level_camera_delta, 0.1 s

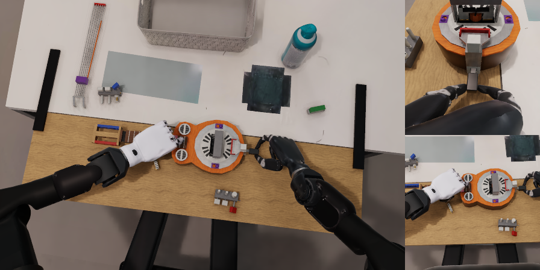R 158 1013 159, -71 71 2, 5 3 100, 14, tips -16 97 166, -15 138 176, -33 104 137, -39 104 115, -53 104 115. L -90 975 166, 23 97 -10, 91 -18 36, 55, tips 41 99 150, 42 175 145, 50 116 106, 63 116 91, 86 113 82. Camera 1038, 0 98 20, 100 0 0

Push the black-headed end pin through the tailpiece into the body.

R491499500499499501486t500500500i500500500 L490526488494500506505t500501500i500500500l500500500
